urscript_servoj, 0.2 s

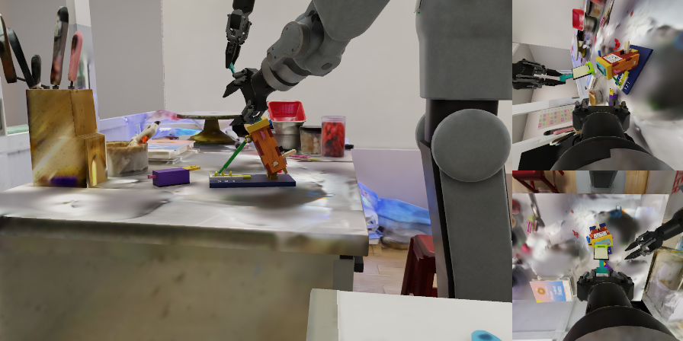R joints -124 -74 90 92 9 23 -64, 515 -26 284, 23 2 -97, 0 100 2, 34. L joints 154 22 -78 -121 13 15 -7, 491 87 182, 65 -63 -42, -28 31 -91, 65. Camera 256 1110 236, 17 -97 -18, -99 -17 0
servoj([-2.1598, -1.2882, 1.5788, 1.6034, 0.1518, 0.4010, -1.1140]) # right
rq_move(171) # right
servoj([2.6798, 0.3850, -1.3694, -2.1100, 0.2185, 0.2683, -0.1248]) # left
rq_move(93) # left

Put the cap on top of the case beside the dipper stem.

servoj([-2.1798, -1.2834, 1.6019, 1.6084, 0.1097, 0.4493, -1.1031]) # right
rq_move(255) # right
rq_move(90) # left
